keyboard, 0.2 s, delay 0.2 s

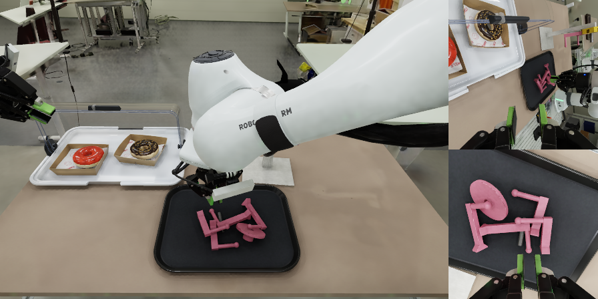R -15 487 428, 0 100 1, -92 0 -38, 17. L -423 326 543, 81 58 3, 58 -80 -12, 34. Camera 581, 1 62 79, 100 -2 0

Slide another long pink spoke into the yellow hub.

R> f1 L> x1
